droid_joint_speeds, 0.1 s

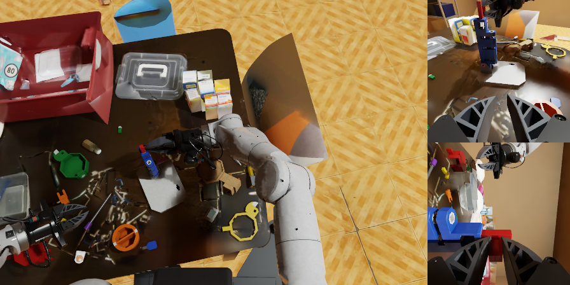R joints -8 -90 -59 -43 -17 -45 -70, 458 169 225, -20 98 0, 2 1 100, 14. L joints 54 21 -2 -102 -67 -35 -45, 263 364 177, 50 -71 -50, -82 -57 0, 23. Camera 69 -40 1194, 38 2 -92, 1 -100 -1

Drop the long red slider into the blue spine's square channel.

[-0.06, -0.04, -0.01, 0.15, -0.05, -0.16, -0.07, 0.89, 0.00, 0.00, 0.00, 0.00, 0.00, 0.00, 0.00, 0.74]
